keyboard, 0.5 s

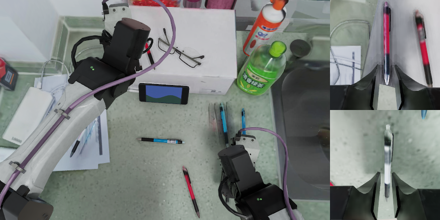R 177 738 35, 5 92 38, 99 0 -14, 19. L -109 603 348, -14 62 77, 99 3 15, 23. Camera 760, 0 95 31, 100 0 0

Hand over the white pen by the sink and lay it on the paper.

R> f1 x19 L> d1 r18 s58 k3 e4 l7 z6
